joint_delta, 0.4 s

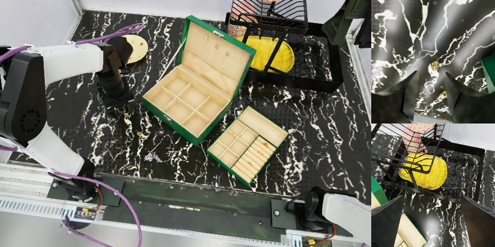R joints -2 62 75 -33 -14 -3, 337 -276 341, 92 21 -34, 21 -98 -3, 84. L joints -11 92 54 -48 -6 -41, 244 256 27, 9 10 -99, 51 -86 -4, 38. Camera -121 8 679, 47 6 -88, 12 -99 0

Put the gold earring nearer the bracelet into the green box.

L498508481549497503499
